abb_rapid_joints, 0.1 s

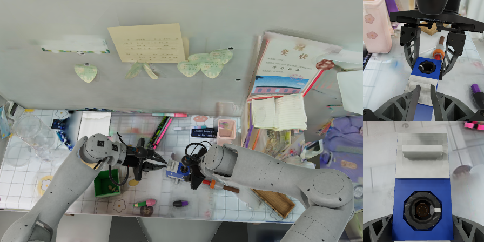R joints -7 -49 -29 -100 63 30 14, 379 -24 60, 9 45 -89, 98 -22 -1, 44. L joints 66 -46 -52 -90 -20 12 -64, 387 51 129, 1 -83 -55, -100 -2 2, 16. Camera 66 -32 1227, 41 2 -91, 4 -100 -1
T_ROB_R: MoveAbsJ [-6.5,-49.5,-29.3,-100.2,62.5,29.7,14.1], vmax, fine, tool0;
T_ROB_R: g_MoveTo 44.0;
T_ROB_L: MoveAbsJ [66.1,-45.7,-51.6,-90.0,-20.0,11.6,-64.2], vmax, fine, tool0;
T_ROB_L: g_MoveTo 16.4;

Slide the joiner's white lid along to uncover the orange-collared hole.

T_ROB_R: MoveAbsJ [-6.4,-49.5,-29.4,-99.7,62.2,29.4,14.0], vmax, fine, tool0;
T_ROB_R: g_MoveTo 29.8;
T_ROB_L: MoveAbsJ [61.5,-49.0,-49.5,-81.2,-19.1,5.2,-70.6], vmax, fine, tool0;
T_ROB_L: g_MoveTo 15.6;
